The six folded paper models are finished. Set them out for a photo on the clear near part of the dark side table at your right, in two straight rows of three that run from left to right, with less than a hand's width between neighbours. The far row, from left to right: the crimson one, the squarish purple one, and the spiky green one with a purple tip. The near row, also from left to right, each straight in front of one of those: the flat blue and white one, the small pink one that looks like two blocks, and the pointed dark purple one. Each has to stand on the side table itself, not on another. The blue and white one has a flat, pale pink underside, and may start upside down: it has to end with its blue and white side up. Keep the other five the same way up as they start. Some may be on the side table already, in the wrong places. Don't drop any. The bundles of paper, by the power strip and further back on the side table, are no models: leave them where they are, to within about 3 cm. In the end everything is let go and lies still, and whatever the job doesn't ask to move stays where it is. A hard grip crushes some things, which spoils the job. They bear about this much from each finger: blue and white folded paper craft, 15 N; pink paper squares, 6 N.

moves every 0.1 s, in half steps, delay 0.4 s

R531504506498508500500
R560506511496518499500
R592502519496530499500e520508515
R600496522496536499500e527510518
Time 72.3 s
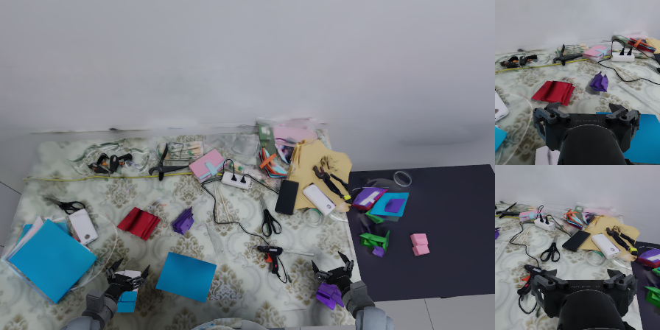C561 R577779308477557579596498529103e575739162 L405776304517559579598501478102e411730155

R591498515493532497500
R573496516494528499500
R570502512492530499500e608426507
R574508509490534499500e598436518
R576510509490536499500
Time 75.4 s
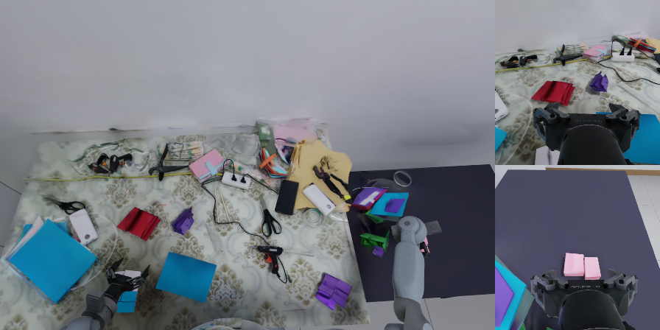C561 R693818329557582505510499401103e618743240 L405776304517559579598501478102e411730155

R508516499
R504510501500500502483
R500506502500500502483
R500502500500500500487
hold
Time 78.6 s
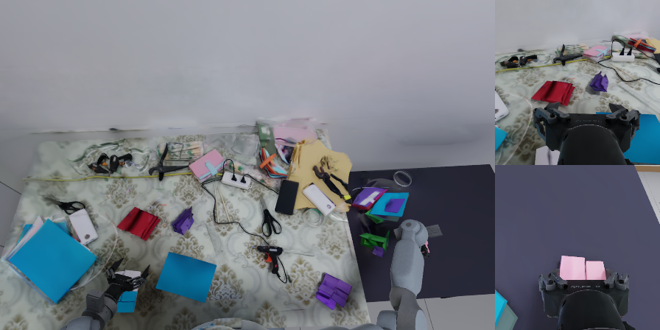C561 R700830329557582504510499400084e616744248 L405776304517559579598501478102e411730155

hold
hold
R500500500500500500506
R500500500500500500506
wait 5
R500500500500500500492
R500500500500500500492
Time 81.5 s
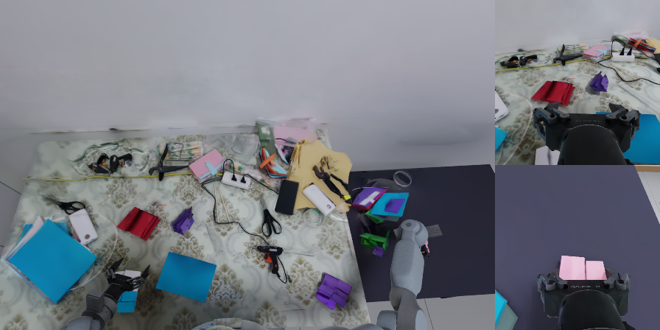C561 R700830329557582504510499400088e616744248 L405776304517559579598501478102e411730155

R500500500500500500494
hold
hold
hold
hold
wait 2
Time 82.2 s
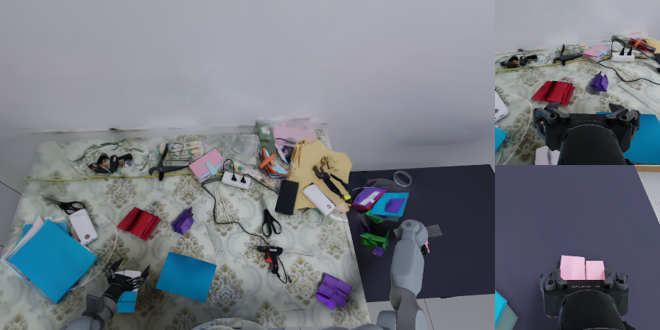C561 R700830329557582504510499401081e616744248 L405776304517559579598501478102e411730155

hold
hold
R500500500500500500505
R500500500500500500505
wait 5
R500500500500500500493
R500500500500500500493
R500500500500500500495
hold
hold
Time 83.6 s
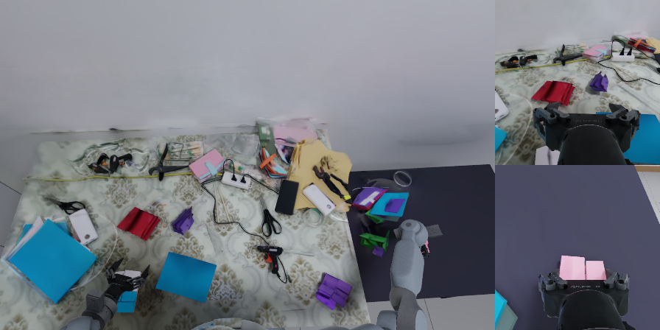C561 R700830329557582504510499401085e616744248 L405776304517559579598501478102e411730155

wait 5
R500484500
R500468500
R504444501
R506428501
R505436503
R505450503
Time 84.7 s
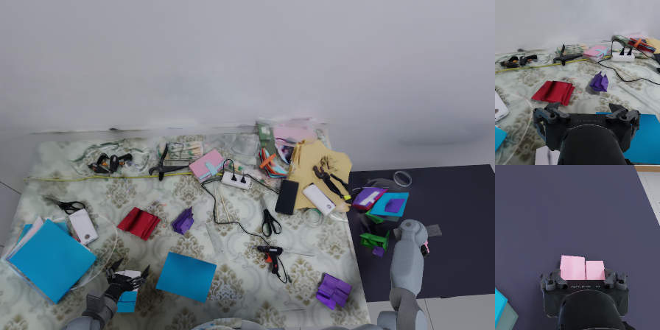C561 R699830329557582504510498401081e616744247 L405776304517559579598501478102e411730155

R502474502
R504488501
hold
hold
hold
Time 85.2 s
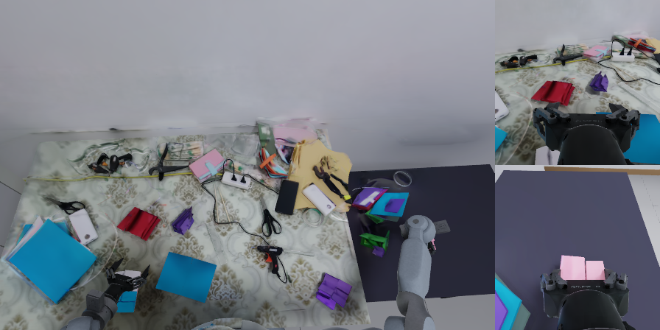C561 R699817329557582504510498401081e620741243 L405776304517559579598501478102e411730155

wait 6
R508498483500488500500
R515498463500476500500
R530494441498462498500
R532492439498452498500
R531490435497452496500
R523492438498452498500e544384425
R513494437496450499500e538378440
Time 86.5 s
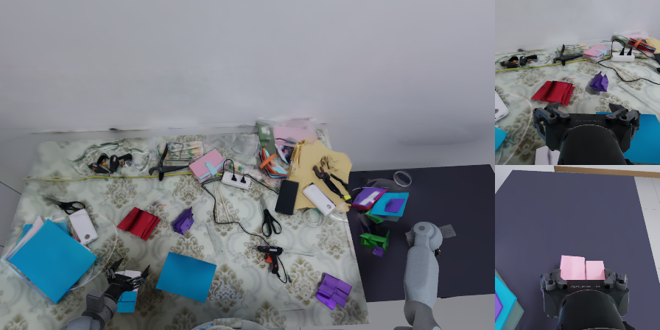C561 R702815325555583512522500402081e623736235 L405776304517559579598501478102e411730155

R513492435493450497500
R497500436495450497500
R489502435496450499500
R471506440496446501500e501450464
R460506445498442498500e500454474
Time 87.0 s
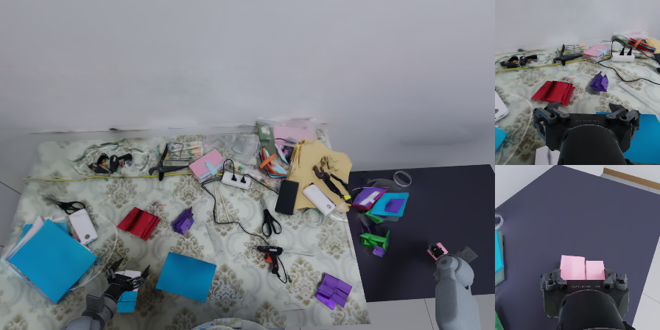C561 R707812313545582536562501422081e633714214 L405776304517559579598501478102e411730155

R439514452498432498500
R422520463498426500500
R421542473496436499500
R423558487496444499500
R450564493496468501500
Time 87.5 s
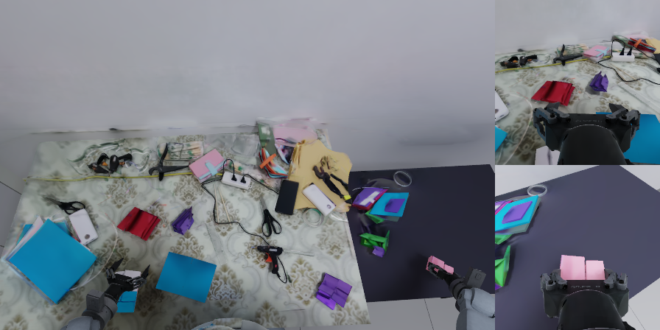C561 R698812302522581554593499464081e634701207 L405776304517559579598501478102e411730155

R485560494496490501500
R499546494e497538508
R500532498e493538495
R498520500
R497516496
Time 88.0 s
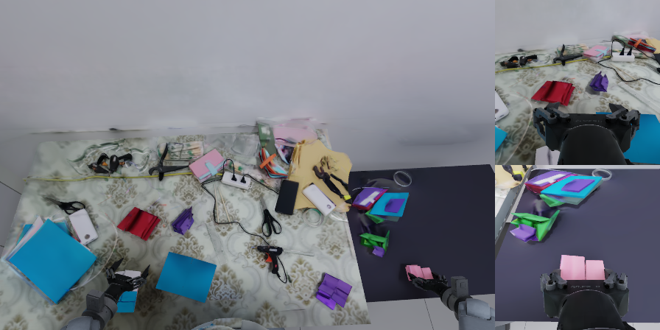C561 R682823299496582557600499508081e636699214 L405776304517559579598501478102e411730155

R497510496500500500522
R497506496500500500522
R497506494500500500516
R495504495500500500505
R495504495
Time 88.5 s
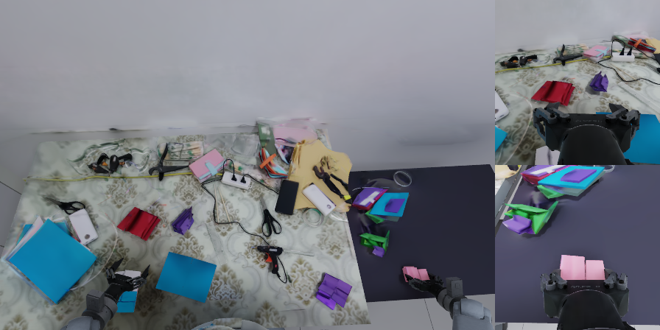C561 R682829299496582557600499509083e635705215 L405776304517559579598501478102e411730155

R497502496
hold
hold
R500486500
R500470500
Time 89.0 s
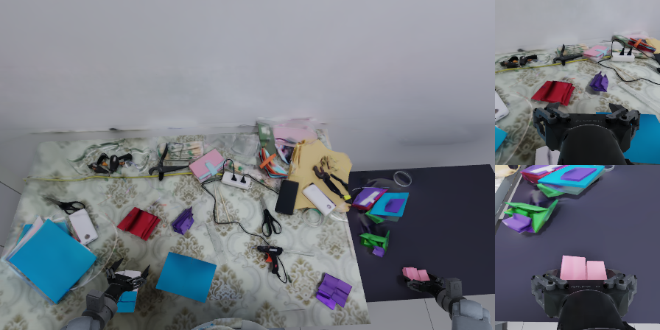C561 R682829298496582557600499508102e635706215 L405776304517559579598501478102e411730155

R500456502
R498452500
R492440497496488499500
R487428496494480499500
R465414493494466499500
R441408486492452497500
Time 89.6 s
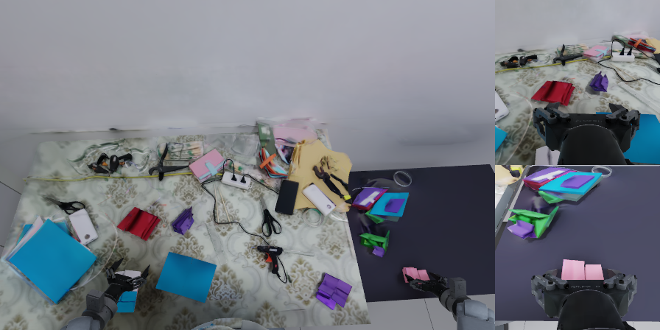C561 R682824298497582557600499508102e636700215 L405776304517559579598501478102e411730155

R410414479489438495500
R387426474487430494500
R370446470489428492500
R364460471491430491500e484508456
R358476466493448493500e476518443
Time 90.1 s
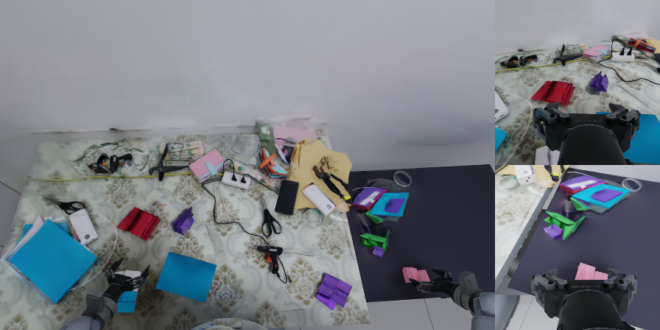C561 R673804294482587547592499538102e634693205 L405776304517559579598501478102e411730155

R355482475499464496500
R351494465500480498500
R353502463500492500500
R359510460e458520433
R365516459e459526441
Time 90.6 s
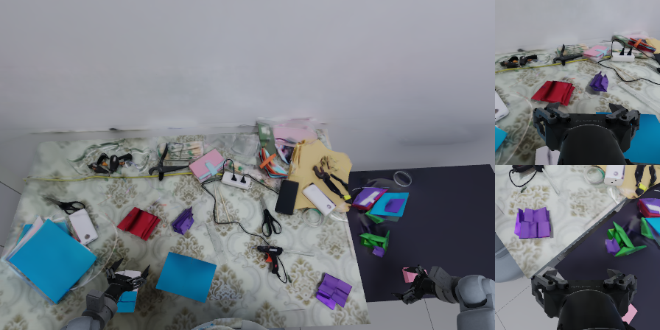C561 R642794285469592524559499581102e629692193 L405776304517559579598501478102e411730155

R394506477
R425498483
R465498493
R485502494
Re497508496
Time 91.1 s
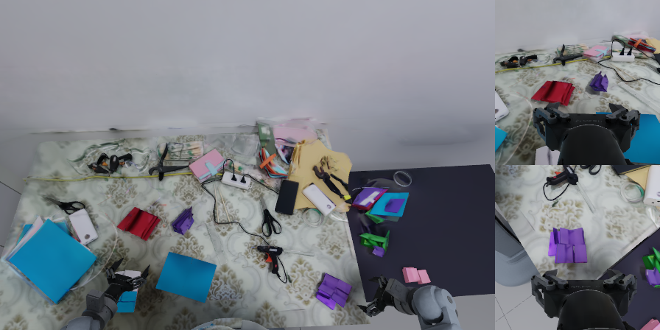C561 R609796276469593521555499584102e621694179 L405776304517559579598501478102e411730155

hold
hold
hold
hold
R491526505
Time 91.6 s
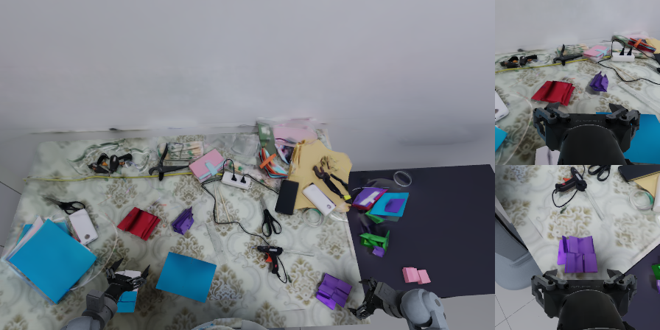C561 R603796274468592522554499584102e619695176 L405776304517559579598501478102e411730155

R483550510
R474570514
R472580516
R477566511
R485548506
R491530507
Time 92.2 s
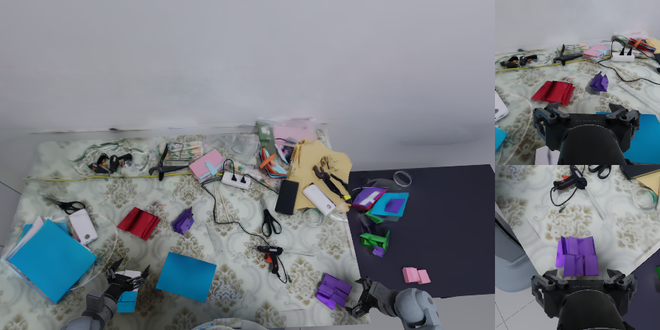C561 R600802276469592522554498584102e621696179 L405776304517559579598501478102e411730155

R493520505
R497508505500498500476
R500502502500498500476
R500500502500500500482
R502502500500500500492
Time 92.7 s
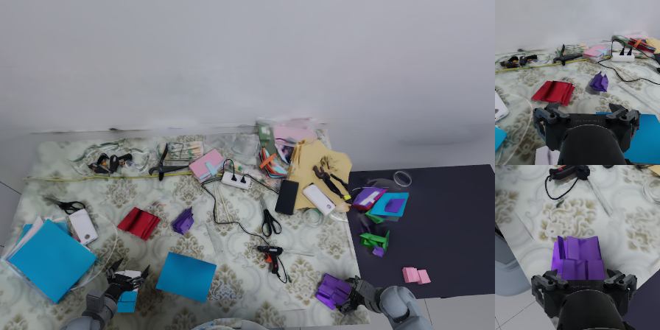C561 R596815278468592522554499584102e626699186 L405776304517559579598501478102e411730155

R502502498500500500492
R500502498500500500493
R500486500
R500470500
R500448502
R500434502
R503440504
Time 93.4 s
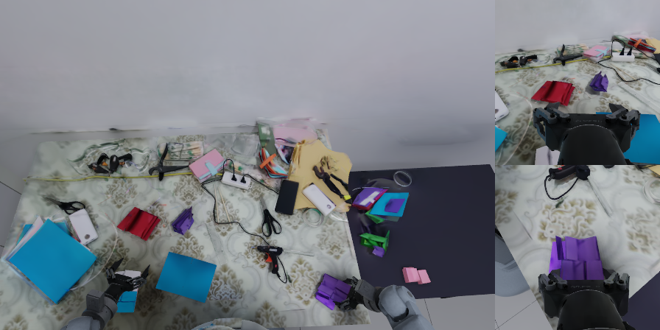C561 R596815279468592521554499584086e626699187 L405776304517559579598501478102e411730155

R501454504
R500476502
R498490500
R500498500
hold
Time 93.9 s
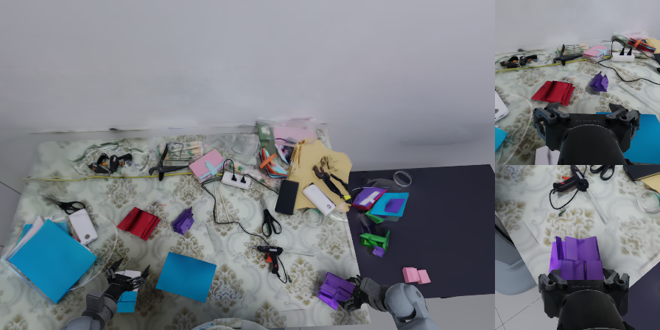C561 R596803279468592521554499584086e623698182 L405776304517559579598501478102e411730155

hold
R527498518502516500490
R554500535502530498490
R585496556511552490490
R599488569518568487490
R588488560525570488490
R575488556528566486490
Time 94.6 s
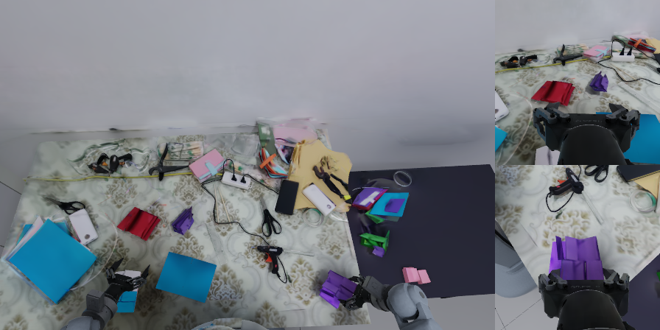C561 R599801280470592524559499580085e621699180 L405776304517559579598501478102e411730155

R551492543525556490490e470530476
R536492537523544495504e499492494
R545498530520544495500
R551500533522552497490
R557498542527560502490
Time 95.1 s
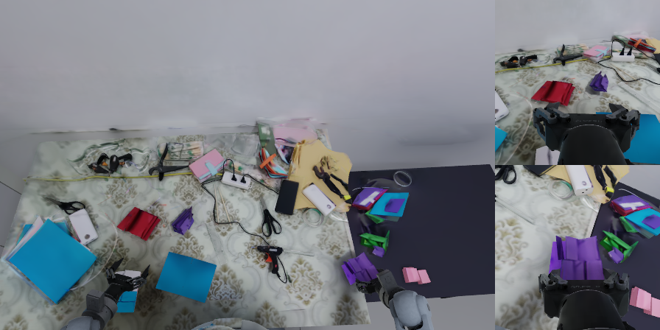C561 R622799295502587549592479532085e612712173 L405776304517559579598501478102e411730155

R559500546527564508490
R564502549522568515504e497582551
R566502551517566522500e509580574
R568498553509562523490
R568500553506564525490
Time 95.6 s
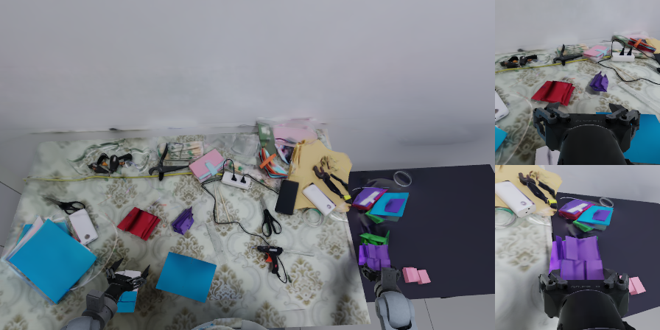C561 R634798303529576558596474487085e609719173 L405776304517559579598501478102e411730155

R567502555500564528490e527560631
R569506557496564531490e545528643
R581506557494562525490
R583516555491564523490
R578534553491560520504e534480651
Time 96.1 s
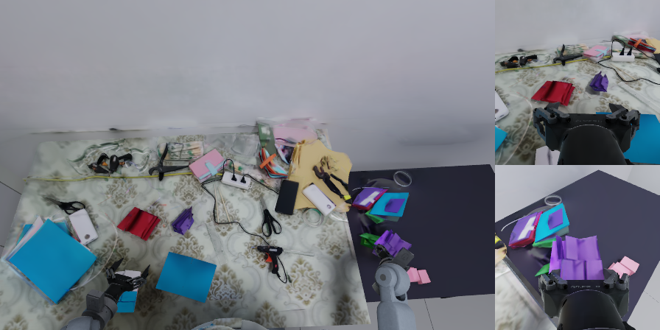C561 R652801314546579540568497427085e609742195 L405776304517559579598501478102e411730155

R576544554492558515490e527468648
R565566531491540507493
R542588522495524505493
R515586506497512505493
R502566500498504502490e496500517
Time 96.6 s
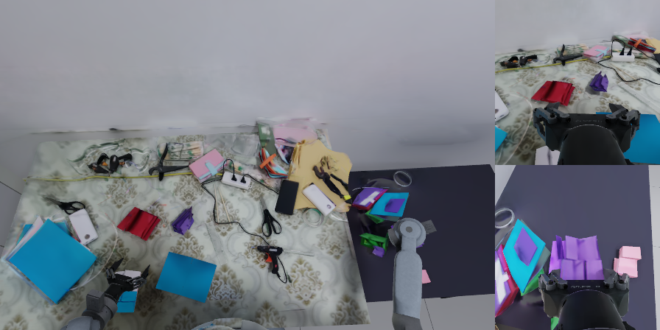C561 R669806328541591510520502402085e617746230 L405776304517559579598501478102e411730155

R502536500e505494505
R504520497
R504506501500502500518
R502502502500502500518
R500500502500500500514
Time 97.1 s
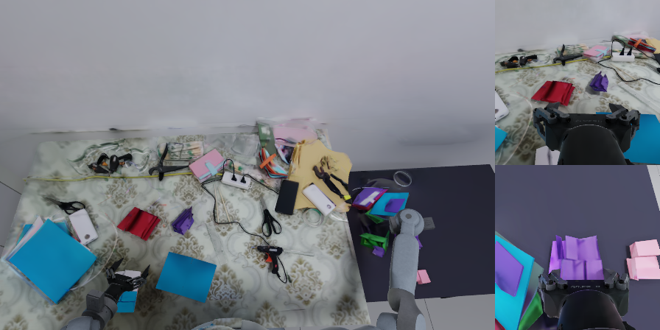C561 R676824332539592501504499400085e616745246 L405776304517559579598501478102e411730155

R500500500500500500505
hold
hold
R500478500 L492500525
R500456500 L483502551
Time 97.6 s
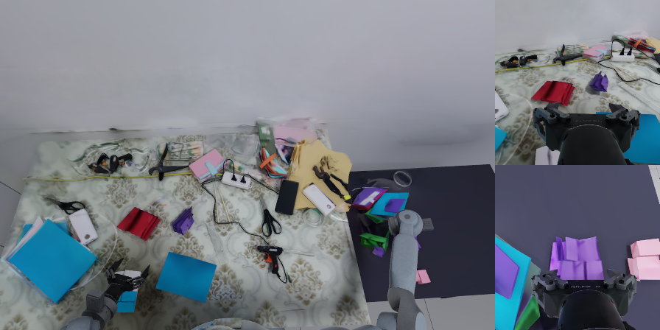C561 R677825331539592500504499400101e616744246 L405776304517559579598501478102e411731155

R497436510502488498500 L468498584
R493428519502474498500 L458498601e390528593
R478444544501448496500e542450468 L467498604498502500500e381508600
R469460563501428494500e548436469 L479508592494504503500
R463480554499422492500 L501514579488510504500
R464488548501424492500 L516518566482514505500e372426609
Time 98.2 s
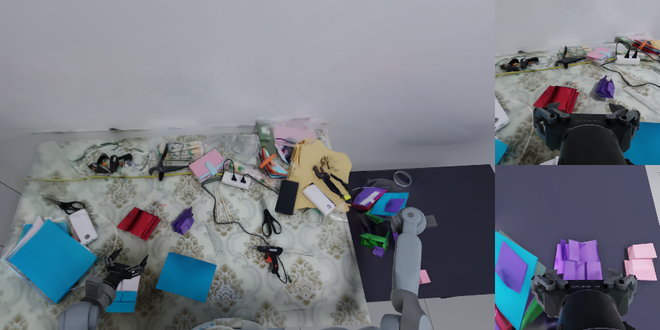C561 R676817333538592503510499400102e618742244 L401776316517559579598500478102e401736166

R471494537501432494500 L534524552477518509500e364382623
R474496528501440496500e550386497 L544534542473522512500
R487492520501446492500 L550536525475522512500
R485492520501448494500 L543532516477520511500e443386625
R475498522502448498500e514440516 L535528507483514509500e462396602
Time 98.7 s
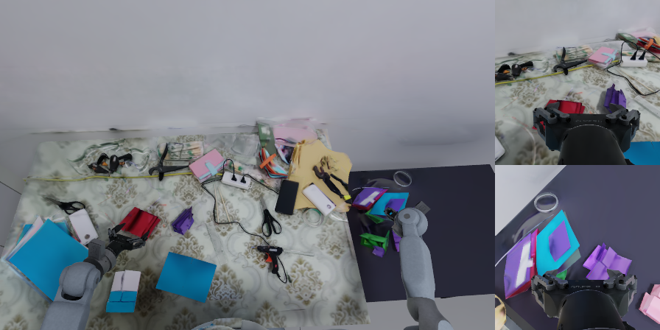C561 R666810348532590529566501425102e628729238 L401778337522566571595500470102e372729193

R483494519501448496500 L517518508489510510500
R480494517501448496500 L518518499491508505500
R474496518504448499500 L518510501492506503500
R472498500504444501500 L514510502494504503500e497480533
R471500482504442499500 L508508501495504505500
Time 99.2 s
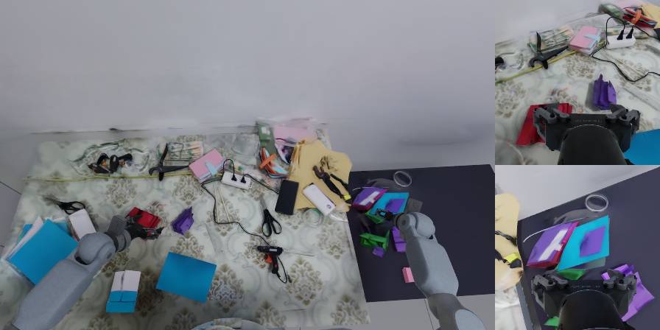C561 R659809355516588544595500468102e635709239 L413784344526580554589501455102e355704222

R486500460504436499500 L508508501496504503500
R498500448504432501500 L506506501496504503500
R515502437504432499500 L508508499494504503500
R517502439504430501500 L510506499494504503500
R515502439503434504500 L508508501497504505500
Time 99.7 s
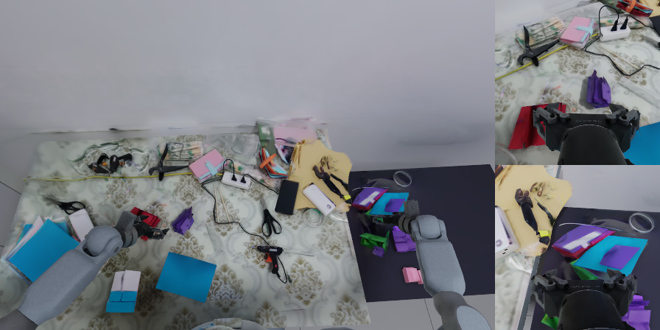C561 R650808356490586550598499522102e635707241 L418787344527584548587501450102e354701230

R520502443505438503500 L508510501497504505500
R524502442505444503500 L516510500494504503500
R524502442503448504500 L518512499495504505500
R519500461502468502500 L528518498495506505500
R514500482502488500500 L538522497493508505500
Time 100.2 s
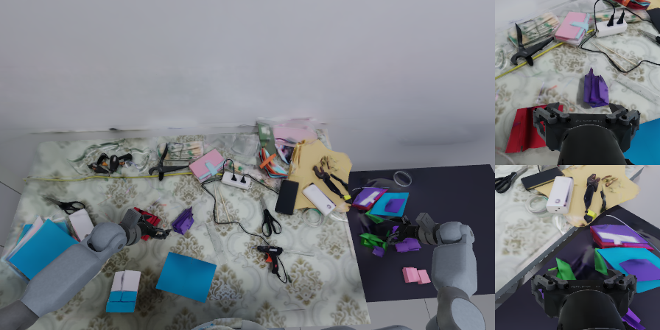C561 R650808339458584535563499577102e633710247 L421789344527586544585501447102e354697237

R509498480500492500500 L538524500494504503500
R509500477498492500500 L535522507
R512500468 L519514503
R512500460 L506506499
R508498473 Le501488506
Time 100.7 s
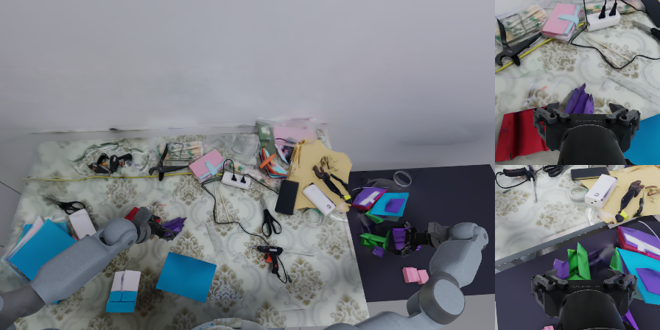C561 R652809329447582521535498594102e628715259 L428793343526589538582500443102e356694246

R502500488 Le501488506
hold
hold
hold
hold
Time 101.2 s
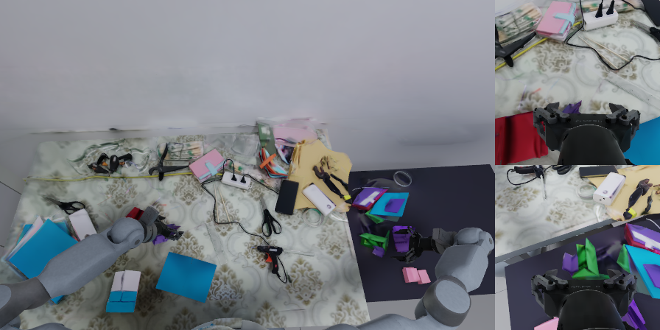C561 R654808323446582519532499595102e630712257 L431796344526589537582500443102e357694251

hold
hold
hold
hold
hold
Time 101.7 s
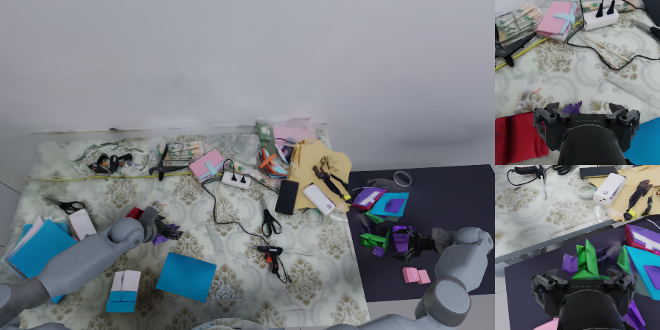C561 R654808323446582519532499595102e630712257 L431796344525589537582500443102e357693251

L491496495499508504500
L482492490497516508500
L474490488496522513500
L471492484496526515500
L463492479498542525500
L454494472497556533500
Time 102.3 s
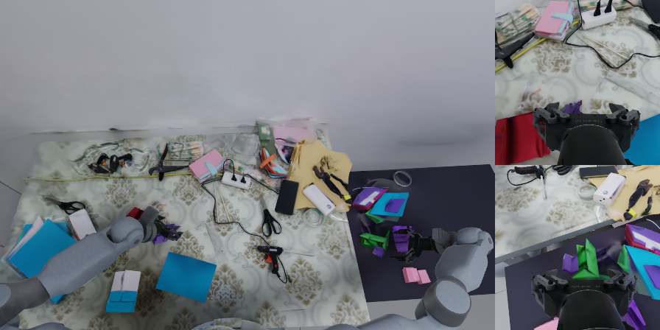C561 R654808323446582519532499595102e630712257 L431795344525590536580501441102e357693251

L450498473499556535500
L450502473503552532500
L464506473501536520500e503470495
L474506475499520510500e501476492
L482504486501510506500
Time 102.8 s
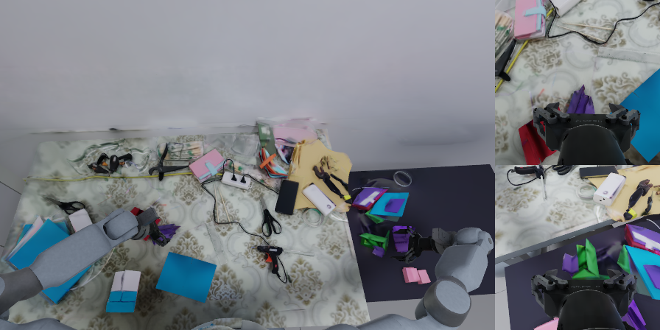C561 R654808323446582519532499595102e630712257 L423793339517595526550514415102e358680255

L495502491
L501500496
L501500496
hold
L501502496
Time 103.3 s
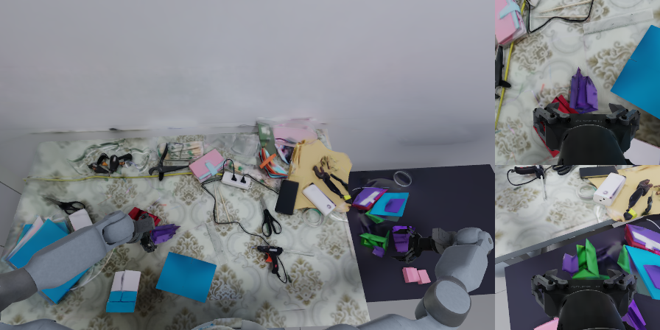C561 R654808323446582519532499595102e630712257 L416794335509597524526521406102e359675255

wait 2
R486524504 L503526506
R473548508500500498500 L506552513
R457568508e495518497 L505572520
R447574512498498498500 L505578523
R457562508 L503564518
R466544505 L502546514
R482528503 L502528512
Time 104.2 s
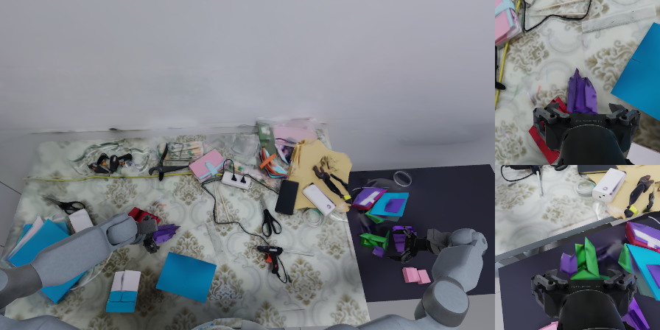C561 R651814324448583520533498594102e630713257 L417801336510597524526521406102e360676259

R488520502 L501520510e516494528
R494512501500500500483 L501508508500500500462e513490520
R496506501500500500483 L497502505500500502462
R498502500500498500487 L499500504500500500470
R498500500500498500493 L498500502500500500488
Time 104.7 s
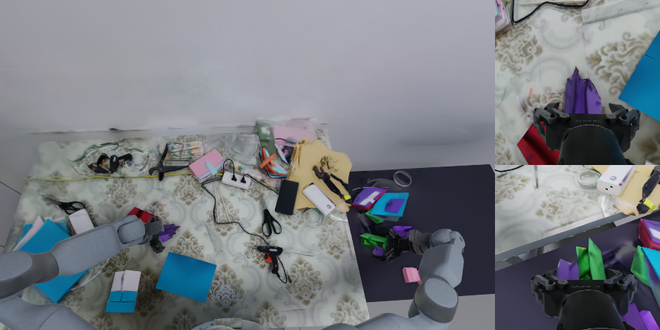C561 R644826326448583519533499594102e628717258 L418813338509597524526521406102e365680269

R498500500500500500493 L498500502500500500493
R498500500500500500493 L498500502500500500493
L500500502500500500493
R500486500 L500484502
R500470500 L500468500
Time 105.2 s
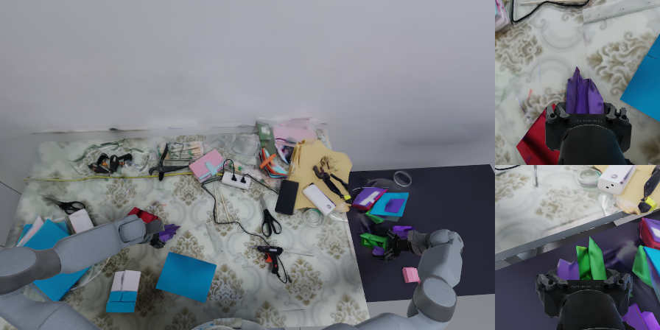C561 R643827326448583519533499594093e628718258 L418814339510597524526521406071e366679271

R502446502 L500446500
R501432504 L502436498
R499438504 L504444501
R497452505 L504458499e500470488
R497474505 L499480496e504478497
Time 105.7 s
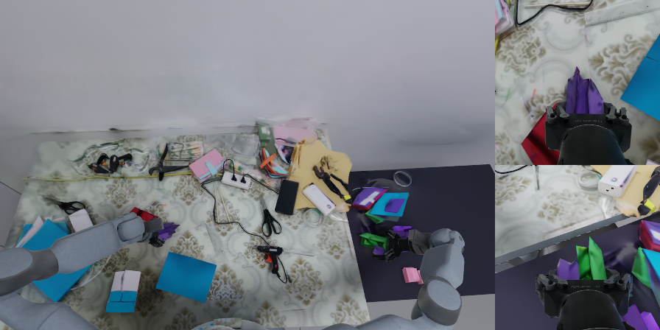C561 R643823326448583519533499594093e630715256 L418810339509597524526521406071e365677269

R499488504 L502492500
R499496504
R501496504 L504500499
R501496504
R501496504
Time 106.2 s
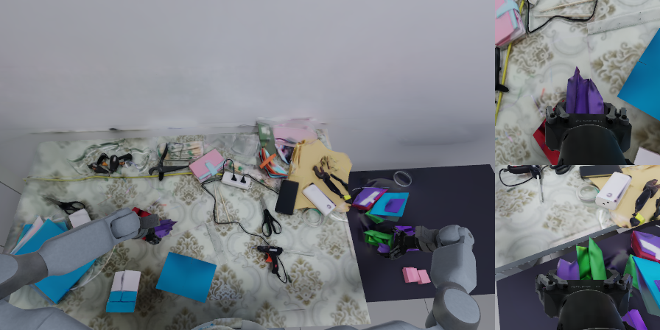C561 R643813326448583519533499594093e633708250 L418800339509597524526521406071e364671265

R500498502
hold
hold
R525486506500514500490 L526496486500508498490
R550472511500528500490 L553490474497516494490
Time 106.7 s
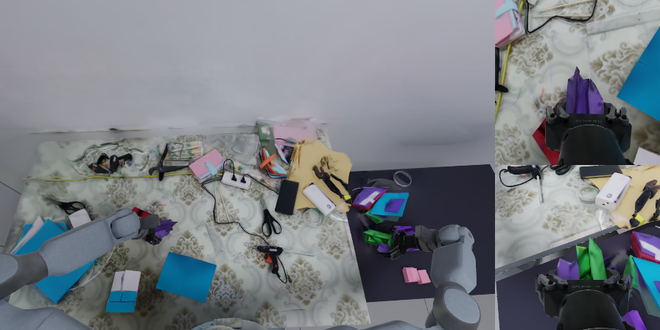C561 R643813326448583519533499595093e633707250 L418800339509597524526521406071e364671265

R581450515500552500504 L589480457495530491490
R596438518500570500500 L608472448494540489490
R599444512500576498490 L623472442492550485490
R591454511500576498490 L625474440490556483490
R582468508498574500504 L621480440488560486490
R580478511498576502500 L620486438486562486490
R580490511498576500490 L619490442484562488490e560518578
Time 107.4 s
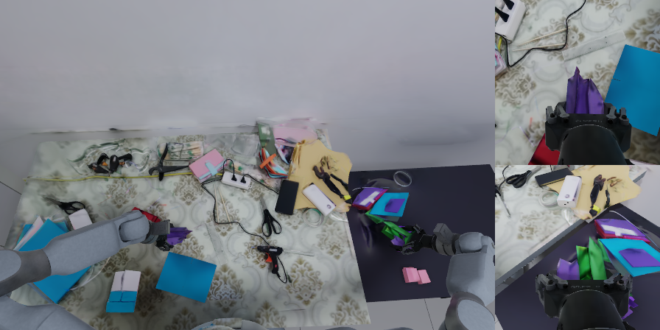C561 R660802331460583540569499572092e636701243 L438796330522596516504516401071e367669269

R582496510498576500490 L616496447482560490490e569532585
R580508511498574500504 L620504448482556490490
R583516512498574500500 L620510450483552494490
R579530517500572502490 L610530452485546496490
R578540523502572502490 L605546457488540498490e609572569
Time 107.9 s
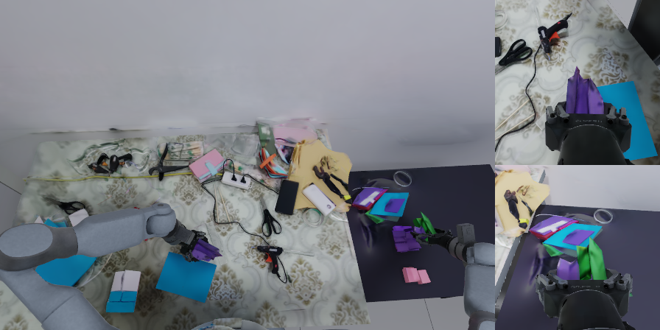C561 R684794335497583556600499508092e638692232 L471791312536592487452506412071e381667286

R577570517500572500504 L567572472492524501490e575586546
R574592520500572500500e469616589 L545584487496510499490
R544606514500546502490e460614585 L512576500
R519612503501524504490 L503558504
R518580487498510500504 L497536507
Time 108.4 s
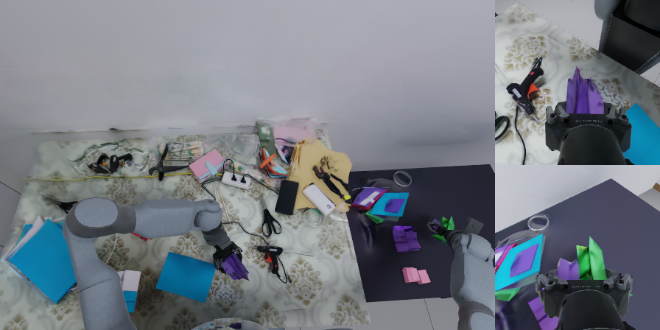C561 R707801338533583545582499442092e636698238 L499798298528587460420498440071e406678306

R507554495 L497524505e496528499
R507530495500502498490 L497512505502500502522e492522497
R504520497 L499506504500498500522
R500510500500500500514 L498502502500498500518
R500506498500500500511 L496502503500500500507
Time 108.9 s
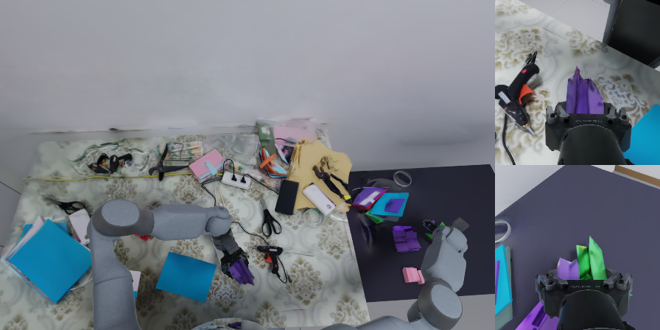C561 R715823341543583534562499422093e628719256 L503812296527587458418498442071e414690309

R500504498500500500509 L496502503
L496502503
hold
R498504500
R498504500
